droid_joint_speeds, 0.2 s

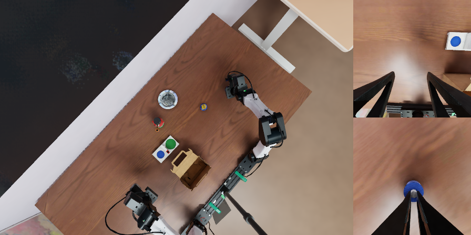R joints -31 110 65 -22 -1 0, 358 -470 41, 33 -20 -92, -52 -85 0, 12. L joints 5 89 78 -64 1 6, 328 284 183, 25 1 -97, -1 -100 -1, 62. Camera 358 -5 1345, 10 -9 -99, -75 -66 -1

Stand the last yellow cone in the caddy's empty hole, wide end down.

[0.01, -0.15, 0.03, -0.11, 0.01, 0.01, 1.00, 0.00, 0.00, 0.00, 0.00, 0.00, 0.00, 0.36]
